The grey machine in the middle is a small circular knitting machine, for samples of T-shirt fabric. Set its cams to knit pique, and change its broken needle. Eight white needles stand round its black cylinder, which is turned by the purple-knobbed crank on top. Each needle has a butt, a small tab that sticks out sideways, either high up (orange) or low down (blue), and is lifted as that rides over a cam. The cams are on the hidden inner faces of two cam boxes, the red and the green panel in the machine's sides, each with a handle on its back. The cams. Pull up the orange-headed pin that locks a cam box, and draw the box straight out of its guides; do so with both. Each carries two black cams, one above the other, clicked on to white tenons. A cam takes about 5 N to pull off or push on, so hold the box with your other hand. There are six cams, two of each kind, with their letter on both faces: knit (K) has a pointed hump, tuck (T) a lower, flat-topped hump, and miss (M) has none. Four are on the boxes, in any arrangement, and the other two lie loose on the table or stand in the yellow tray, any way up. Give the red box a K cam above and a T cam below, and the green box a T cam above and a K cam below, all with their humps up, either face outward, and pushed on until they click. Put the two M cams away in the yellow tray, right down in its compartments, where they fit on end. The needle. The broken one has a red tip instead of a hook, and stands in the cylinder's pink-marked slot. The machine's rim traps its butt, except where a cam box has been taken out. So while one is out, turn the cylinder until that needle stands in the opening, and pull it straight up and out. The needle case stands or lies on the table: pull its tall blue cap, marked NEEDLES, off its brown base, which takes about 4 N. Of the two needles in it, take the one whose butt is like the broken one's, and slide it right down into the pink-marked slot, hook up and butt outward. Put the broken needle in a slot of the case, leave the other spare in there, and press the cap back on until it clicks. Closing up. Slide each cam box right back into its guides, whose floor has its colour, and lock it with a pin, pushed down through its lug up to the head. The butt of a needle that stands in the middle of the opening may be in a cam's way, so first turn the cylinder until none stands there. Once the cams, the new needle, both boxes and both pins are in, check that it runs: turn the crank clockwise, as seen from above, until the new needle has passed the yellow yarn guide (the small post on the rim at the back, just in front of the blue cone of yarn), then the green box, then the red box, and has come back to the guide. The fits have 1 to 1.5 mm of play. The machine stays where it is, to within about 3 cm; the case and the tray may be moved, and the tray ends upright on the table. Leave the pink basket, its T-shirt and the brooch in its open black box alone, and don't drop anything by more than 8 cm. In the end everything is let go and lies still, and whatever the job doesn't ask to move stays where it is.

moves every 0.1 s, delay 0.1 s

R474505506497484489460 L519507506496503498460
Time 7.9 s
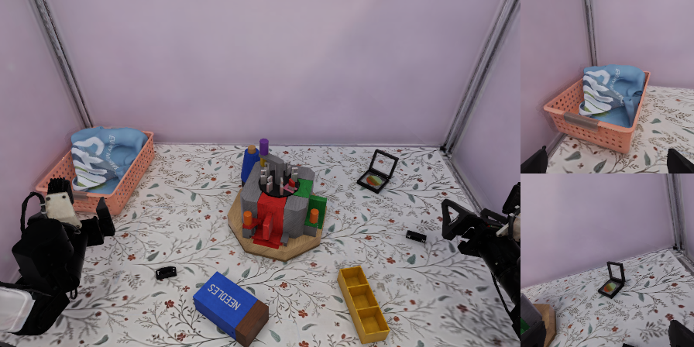C540 R598621366493502600594534506094 L402628377476505597597505524094

R447510511493468478460 L538514512492506495460
R432511516493458474461 L556514516490509495461
R427503517496454474484 L563506519493510494485
R430499512501454478491 L562499514495508494491
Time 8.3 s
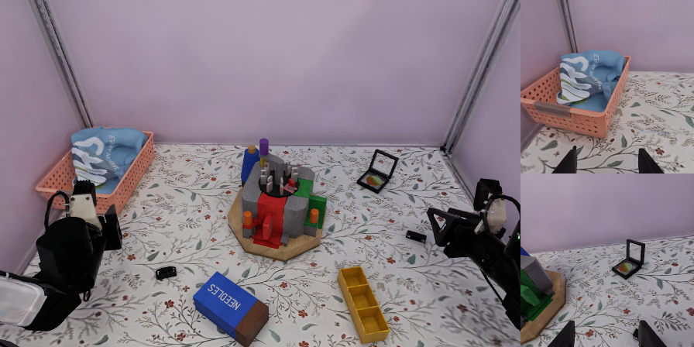C540 R584628371466520592593520530040 L418633380488516598599506512041

R431499507503453481500 L562501510495508494500
R432502502506452485500 L562501504495507495500
R434507499506452487500 L562502501495507496500
R436510494508451491500 L562503496496507497500
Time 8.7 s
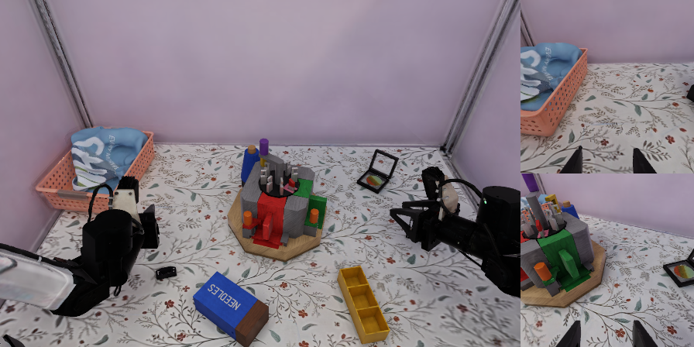C540 R566632375434529570574507567040 L439636380502523597600503497041

R438509491509450495500 L562503493496506497500
R444512496507456498500 L561503488496506498500
R450516500505463501500 L560501485497506498500
R466509499504475502500 L558501480497505498500
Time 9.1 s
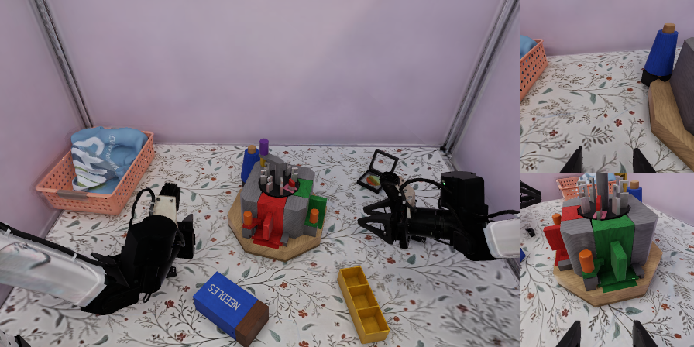C540 R549639376413532538542503591040 L461639375515528595599503484041

R480501496503484502500 L557503478497505499500
R491492494504491502500 L558501474498506499500
R494487497504493502500 L560499471500508498500
R494489498503495502500 L540496481501504498500
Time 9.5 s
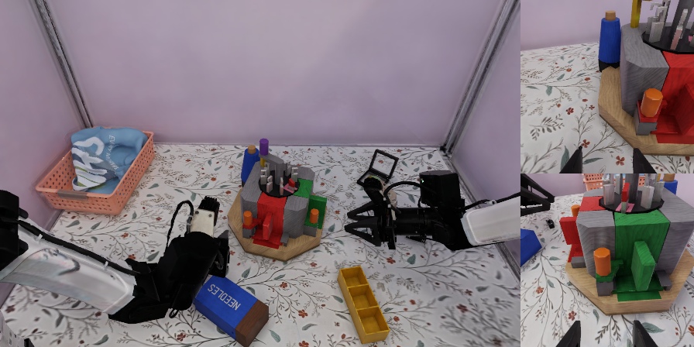C540 R546642376410532530532503595040 L480642365526532591596503471041

R495489498503495502500 L520494492
R496491499502496502500 L504491503501496497500
R497494498501497501500 L499489508502495497500
R498496499 L500489508502495497500
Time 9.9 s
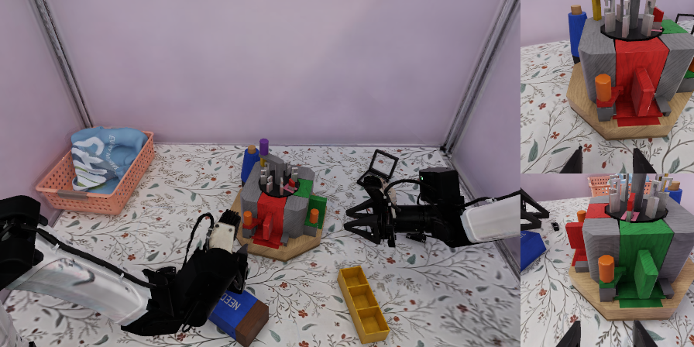C540 R545640376408530527529501596040 L486643361530533590594504467041

R499498499 L500488508502496497500
L500489507502496497500
L499494505501497498500
R500498501 L498498502
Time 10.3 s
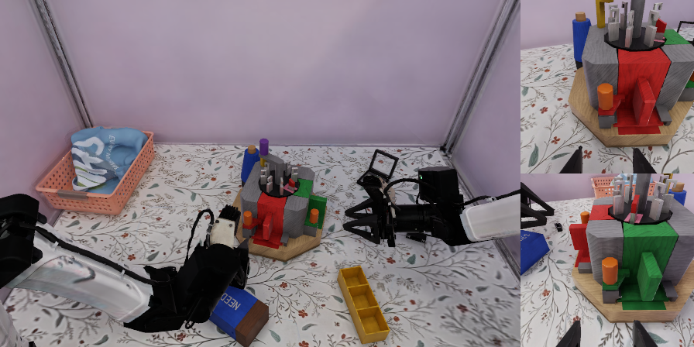C540 R544640375408530526528502596040 L486640363528530591595502470041

R500498501
R500498501
R500498501
hold
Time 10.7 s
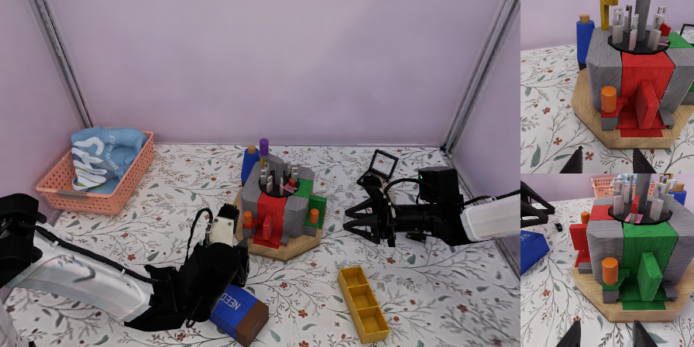C540 R544640375408530526528502596040 L486640363527530591596501471041

hold
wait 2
R488497510503503503500 L507498513502502498500
R476494519505505505500 L514496526504504496500
R469499520504505505500 L516499534504504496500
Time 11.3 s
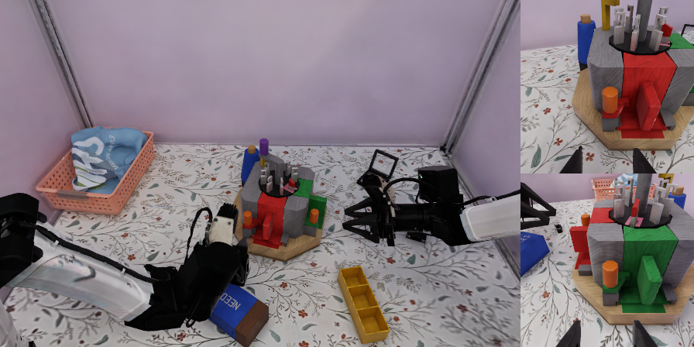C540 R541638376407527527527499596040 L485640366526529592596501473041

R471509519501505503500 L518502532504504498500
R478514517498505501500 L518502524503505499500
R481513515498505501500 L518501520503506499500
R481513513498504500500 L515501519502505499500
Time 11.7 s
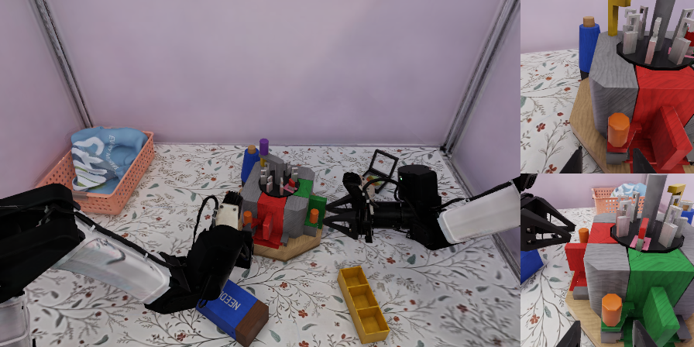C540 R532639379407525527527499596040 L488643376525528593596500473041

R481515510498502500500 L513502520502503499500
R488514508498502500500 L511500513502503499500
R495512508498503500500 L510499506502504499500
R501510507498504500500 L509498500501504500500
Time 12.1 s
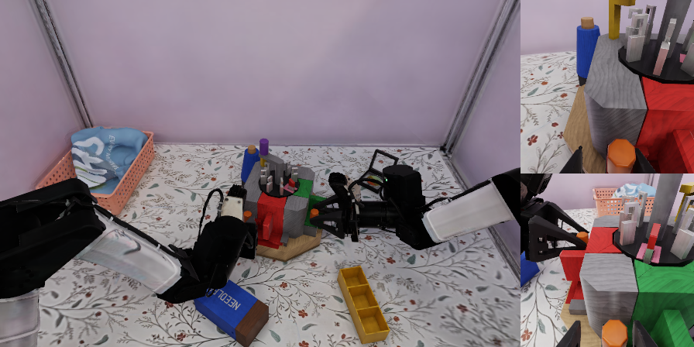C540 R527640380407525526526499596040 L489644381525527593597500475041

R502509507498503500500 L509497499501504500500
R502509506498503499500 L508497499501504500500
R502510505498503499500 L507498499501504500500
R502509504498503499500 L506499499501504500500
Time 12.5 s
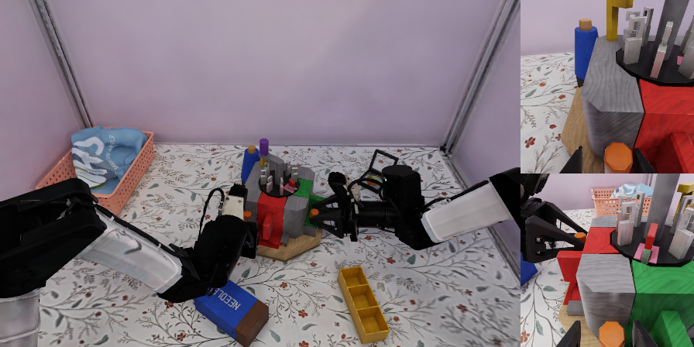C540 R527641381407525527528499596040 L490644381526527593596499473041

R502507503 L505499499
R501503502 L503500499
hold
hold
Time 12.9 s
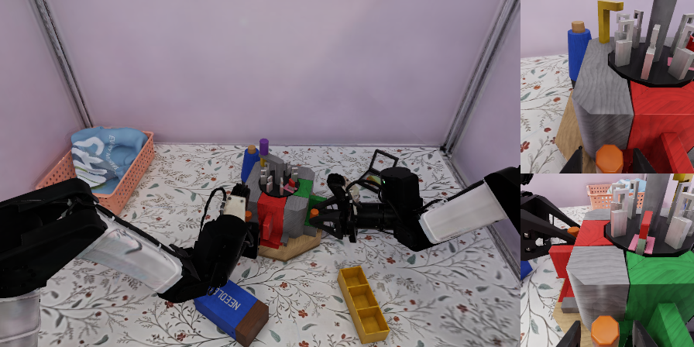C540 R527643382408526529530500596040 L491643381529526592596499471041

hold
hold
hold
hold
R500501499500499500460 L499502499500499501460
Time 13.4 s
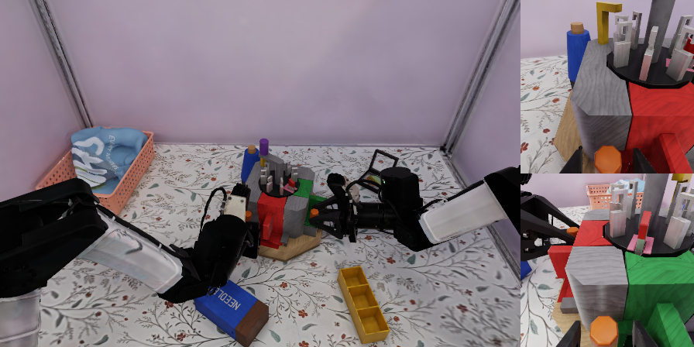C540 R527643382408525529530500595040 L491643381529526592596499470041

R500501499500499500460 L499502499500499501460
R500500499500499500479 L499501500500499501479
R500501499500499500483 L499501500500499501484
R500501499500499500483 L499501500500500501484
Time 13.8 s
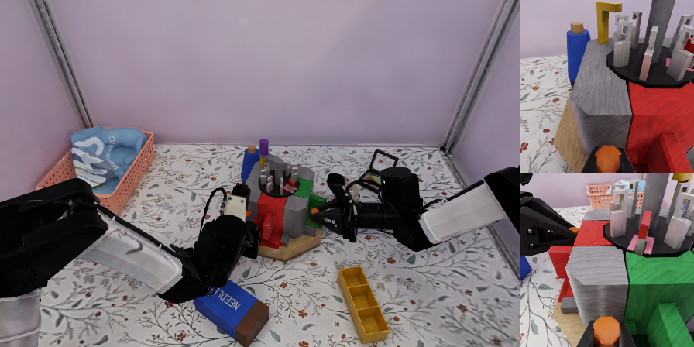C540 R527643382408525528530500596017 L491643381529526592596499470017

R500501499500499500483 L499501500500500501484
R500499496497499499490 L498500499498500503490
R500498493494500498490 L496499498497500505490
R500489493495500498490 L496490498497500505490
R501480494495500498490 L496482498497500505490
R500467497499500500490 L498468499499500502490
R499454498503499502490 L499454500501500498490
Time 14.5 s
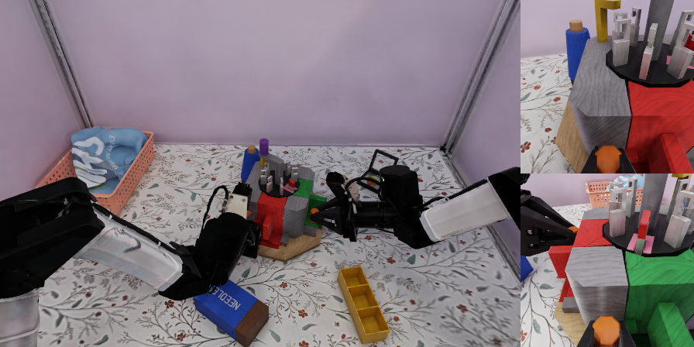C540 R527641382408528528530503595017 L492642381528529591595502470017

R499460498504499502490 L499457500502499496490
R499471498503499502490 L499466500502499496490
R500485498 L499479500502499497490
R500492497 L498488500
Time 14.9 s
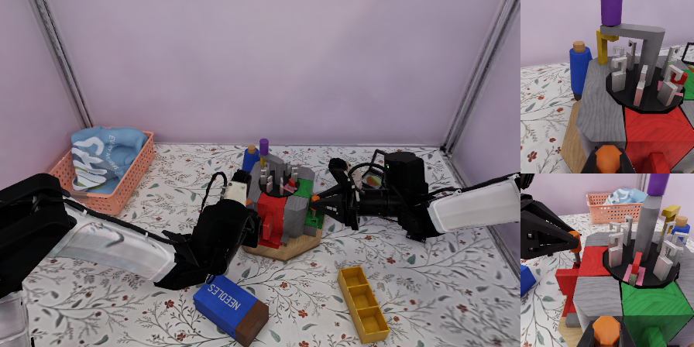C540 R527633382408526529530500595017 L492635381528527592595501470017

R500491497 L499487500
R500491497 L499487500
R500490498 L499487500
R500490498 L499487501
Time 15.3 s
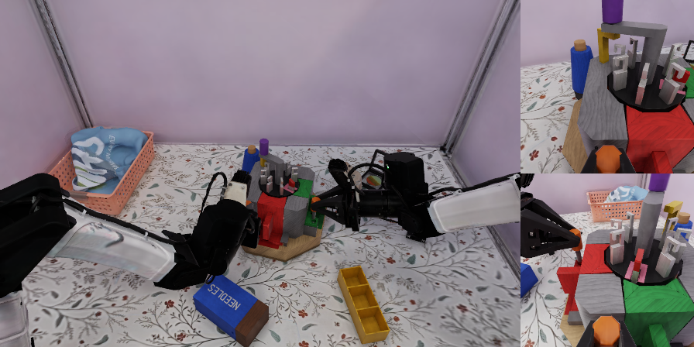C540 R527633381408526528530501595017 L491634381528528592596502471017

R500492499 L500488501
R500495500 L501493501
L502498500
L501501500
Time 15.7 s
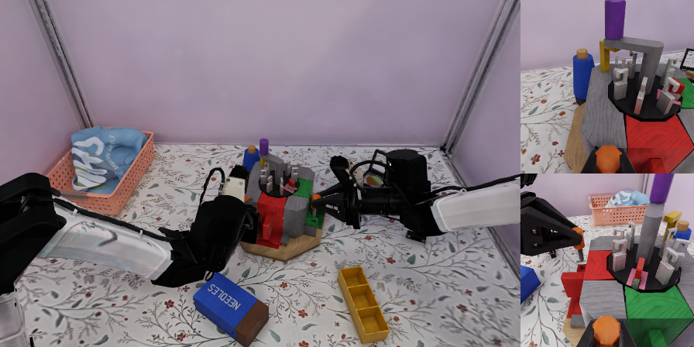C540 R527631381407525528529500596017 L491631381528526592596500471017

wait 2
R515520501481511489490 L481513492487502510490
R531539500464521478490 L463526484474504520490
R542537495459526473490 L451523481467504522490
R548531489461527471490 L445517483465502519490
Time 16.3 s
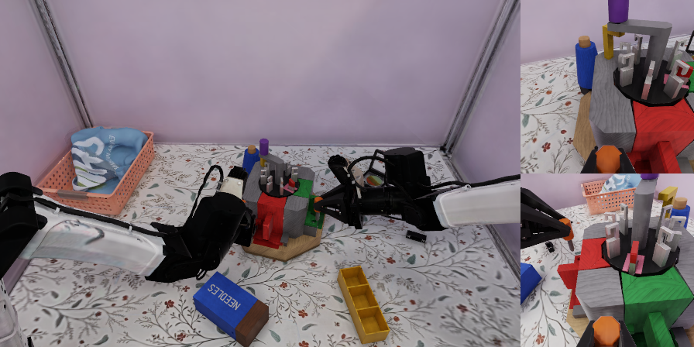C540 R530634381414541531540515590017 L484632379526541588595507469017

R555527480464526470490 L449523486461501517490
R559525474465525468490 L452534486457501517490
R560526477466525467490 L456545491453499517490
R559527482467525466490 L459551494450497517490
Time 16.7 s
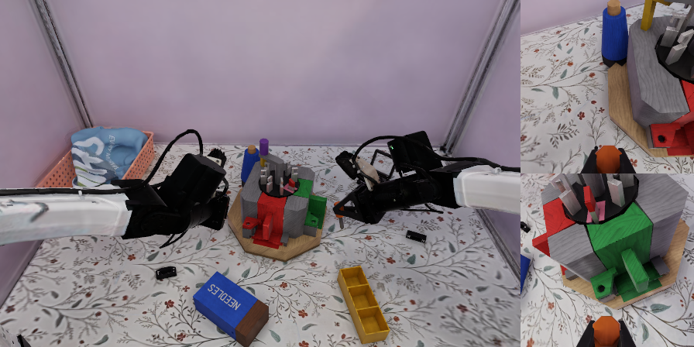C540 R541635378432566533561525575017 L472630380519564575595508469017

R557533491467524465490 L467562498447494515490
R555541497466523464490 L471569497444492513490
R555555503464522461490 L468567489444489509490
R556562503463520459490 L465560481444486507490
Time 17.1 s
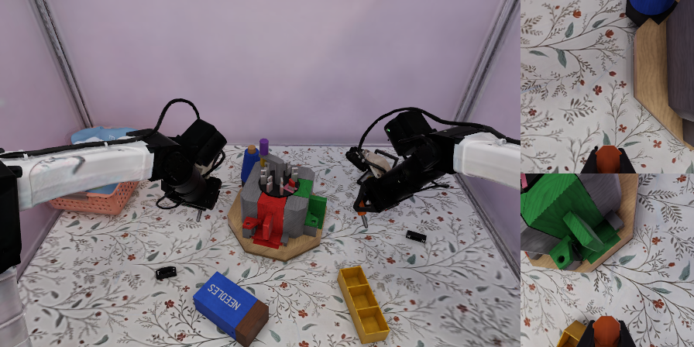C540 R554639382463590524583521551017 L464642389504592539596507474017

R548562513470516463490 L465551486452484502490
R540558521476513468490 L470545496459483499490
R530553514483508477490 L477545497470486499490
R523547504488505484490 L483545494478490500490
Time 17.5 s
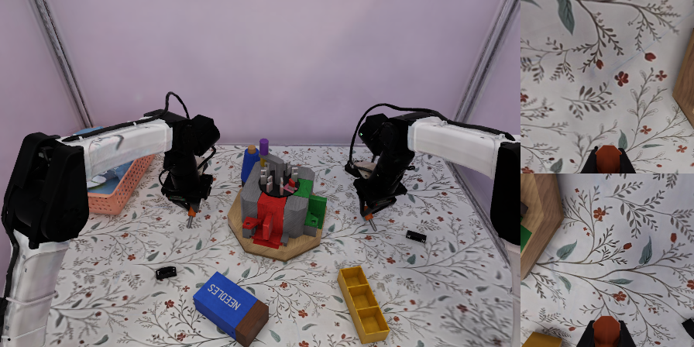C540 R561654392490599506593507536017 L456654396501600508599500489017

R520538490490502489490 L490539483483495501490
R516529488492501491490 L495531481487497500490
R515529487492501492490 L497527481489498500490
R515532485492501493490 L496529479488499501490
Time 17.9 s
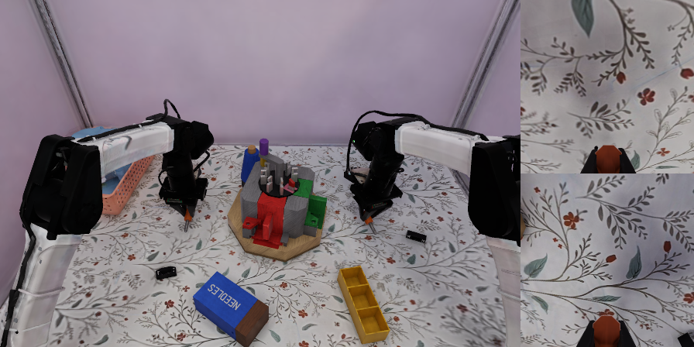C540 R563658392494600503594504534017 L453659396500600502600500492017

R514531485492501493490 L496528479488499502490
R513528486492501493490 L496525481489499502490
R512523489493501494490 L497525481489499501490
R512522490494500494490 L496524482490499501490
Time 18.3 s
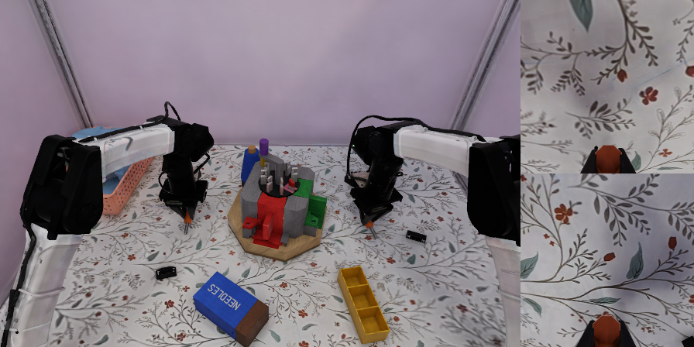C540 R564661391495600502594504534017 L453660395500600500600500492017

R512521490494500494490 L496523482490499501490
R512521489494500494490 L497523481490499502490
R511519489494500494490 L497520484491499501490
R509514492495500496490 L498514488493499501490
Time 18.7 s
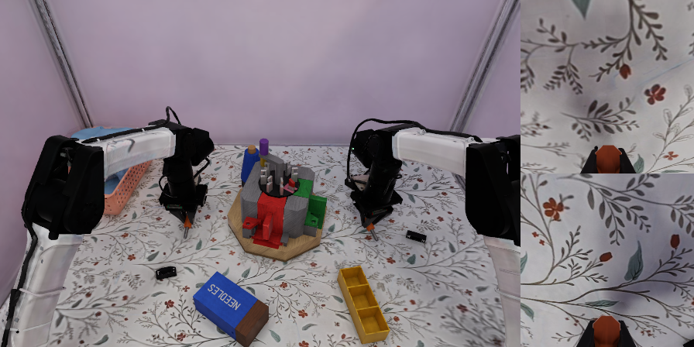C540 R565665390498600498594502534017 L453665392499600495600501493017

R505505496498500498490 L498506493496499500490
R503500498 L500499498
R503500498 L499498499
R503500498 L499498499
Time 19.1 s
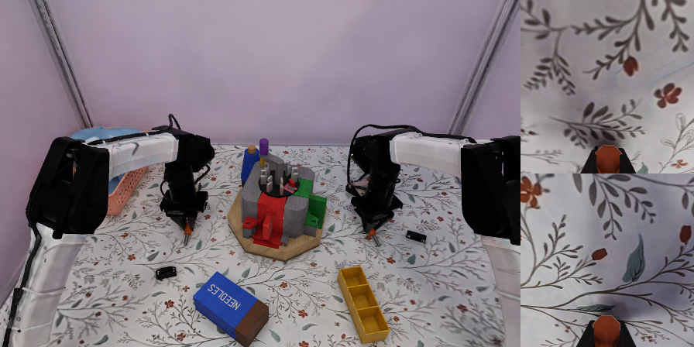C540 R566666389499600497594502534017 L453666391500600492600500493017

R503500498 L499498499
R503500498 L499498499
R502500498 L499498500
R502500499
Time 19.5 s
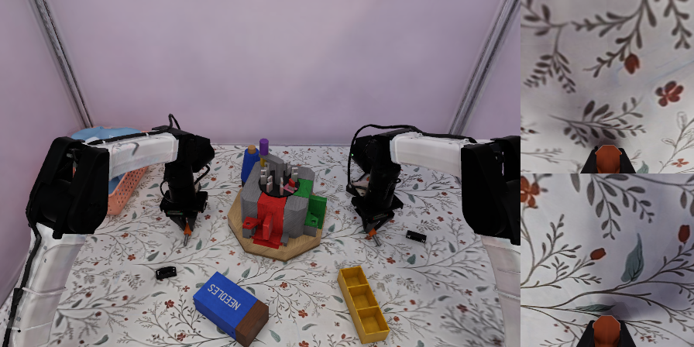C540 R566666389499600497594502533017 L453666391499600492600500494017

R502500499
R502500499 L500499501
L500499502
L500499502
L500499502
L500499502
L500499502
L500499502
L500499501
R501500499500500499520 L500498501501500500520
R501500499500500499520 L500498501501500500520
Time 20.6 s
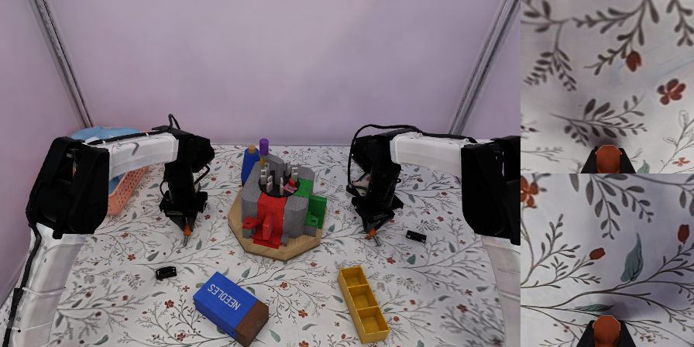C540 R566666389500600497594501533018 L453666390499600491600500494018

R504486491495500498518 L498482506503500502518
R503470485492500498500 L496465510505500504500
R497458496497499501500 L515450522521503503500
R491452511505499503500 L533443531536506503500
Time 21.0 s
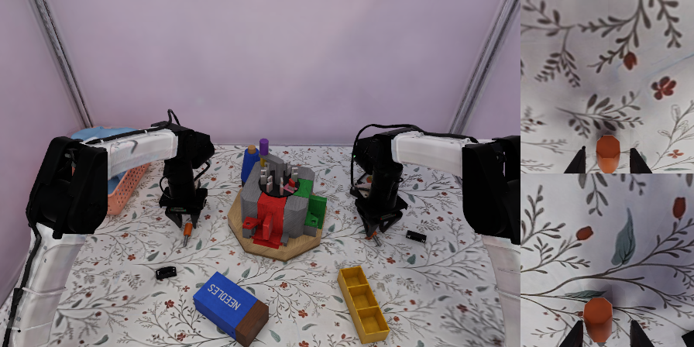C540 R569663386503600491594500533036 L453661394499600496600501494036

R490463513506499504500 L545446513544508503500
R492472509505499503500 L558444496549511501500
R493480504503499503500 L555444480551510497500
R494483503503499503500 L549442478553507492500
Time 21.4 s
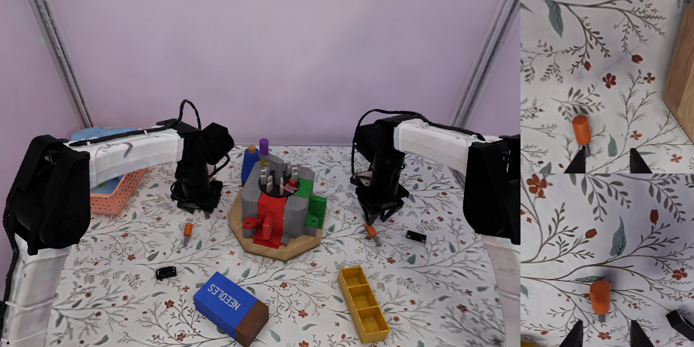C540 R568658388503600493594500533036 L467649387497595531598510481036

R493483505504499503500 L538443473552503485500
R493483505504499503500 L532441469551500480500
R493484505504499503500 L524447463548499476500
R494487504503499503500 L519450459545499473500
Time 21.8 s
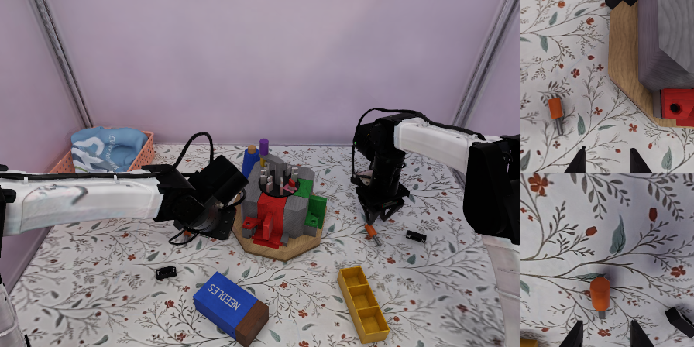C540 R568656389502600494594500533036 L475639370511575565596509474036

R495490501502499502500 L533470471533500478500
R496493500 L548486486523501483500
R497497499 L564498509515500487500
L568510521510500491500
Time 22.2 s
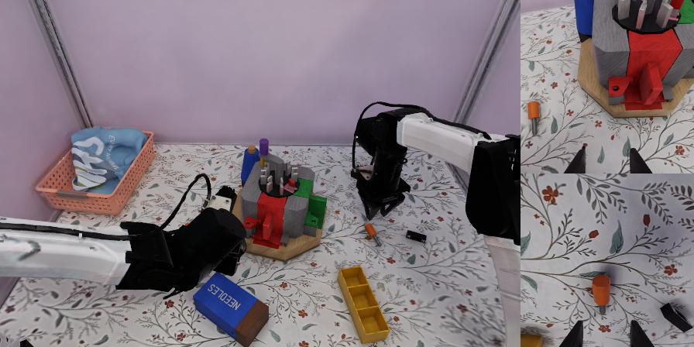C540 R567654390501600497594500533036 L486638359525557578595503468036

R498501500 L555509532508498492500
L540505537507496493500
L521496529507496494500
L510491522506496495500
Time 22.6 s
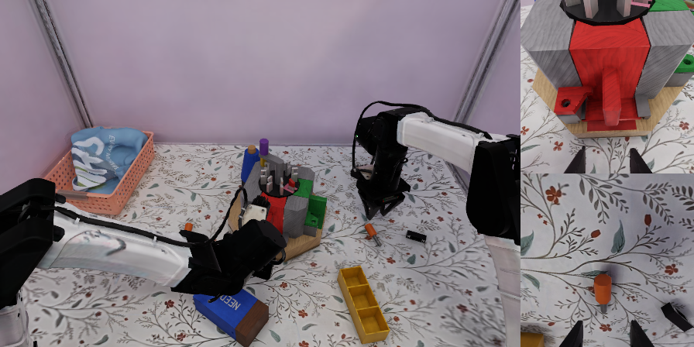C540 R567653390501600497594500533036 L498647367524556579595502469036

L507486512506498495500
L508484508506499495500
L508485508506499496500
R500502500 L507485507506499496500
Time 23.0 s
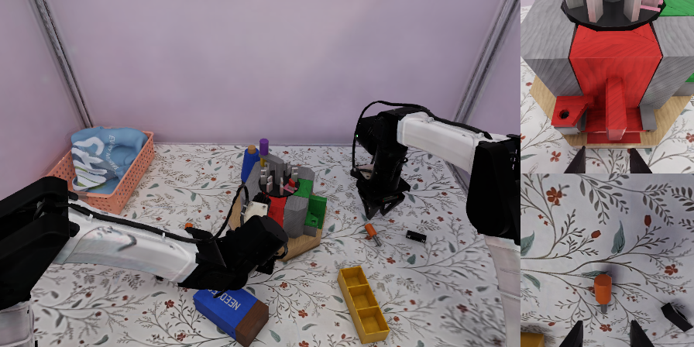C540 R567653390501600497594500533036 L498647368524555580595501470036

R500502500 L506487507505499497500
R500502500 L504491505504499498500
L502495503
R500502500
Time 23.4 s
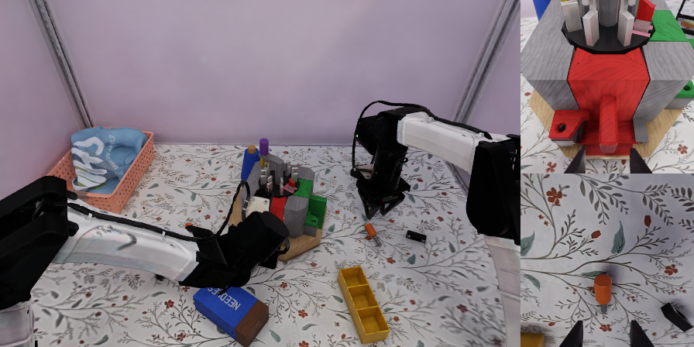C540 R567653390501600497594500533036 L500643370525550583596499471036

L499502500
L499503499
L499504499
R500502500 L499503499
L500503499
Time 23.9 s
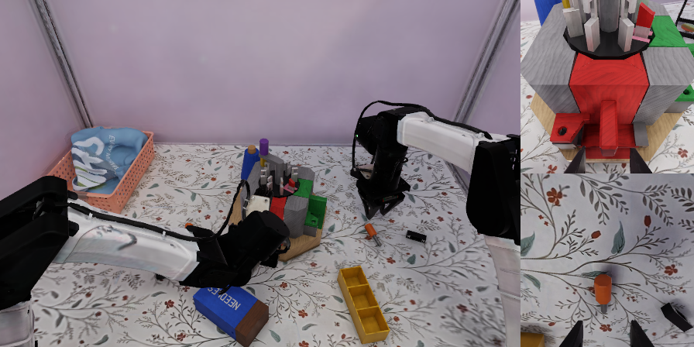C540 R567653390501600497594500533036 L500643370525550583596500471036

L499502499
R500502499 L500502499
R500502500
R500502499
R500502500
R501502500
R501502500
R500502500
hold
R501502500
L504503506500501499500
L507506511
L509506512
L509504514
L508500513501502497500
